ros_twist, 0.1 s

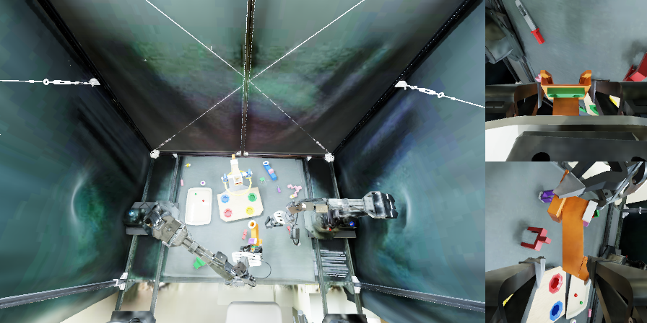R -66 -118 209, -38 68 -63, -16 62 77, 39. L -146 -76 152, 51 -53 -68, 8 81 -58, 47. Camera -218 19 1240, 44 -2 -90, 1 -100 2

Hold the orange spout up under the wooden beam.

right_twist: {linear: {x: -0.006, y: 0.021, z: 0.001}, angular: {x: 0.01, y: 0.14, z: -0.10}}
right_gripper: {position: 0.040}
left_twist: {linear: {x: -0.050, y: 0.125, z: 0.040}, angular: {x: 0.00, y: 0.00, z: 0.00}}
left_gripper: {position: 0.003}
